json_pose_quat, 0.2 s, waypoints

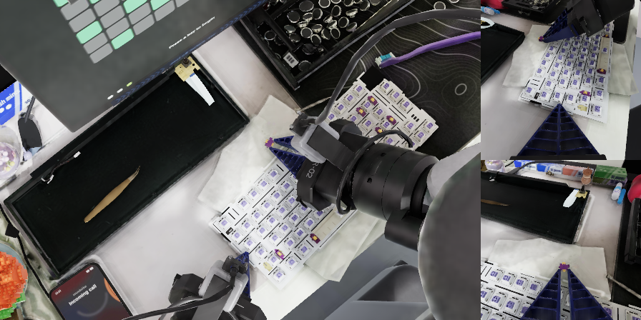R 290 -74 12, 76 32 -57, 39 -92 0, 12. L 199 58 15, 35 -75 -56, -91 -42 1, 0. Camera 165 91 861, 16 -13 -98, -62 -78 0
{"right": {"position": [0.290, -0.074, 0.012], "rotation": [0.093, -0.868, -0.174, -0.456], "gripper": 0.012}, "left": {"position": [0.199, 0.058, 0.015], "rotation": [0.255, 0.745, -0.473, 0.396], "gripper": 0.000}}

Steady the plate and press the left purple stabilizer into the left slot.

{"right": {"position": [0.291, -0.074, 0.013], "rotation": [0.094, -0.868, -0.174, -0.455], "gripper": 0.000}, "left": {"rotation": [0.256, 0.745, -0.472, 0.395]}}
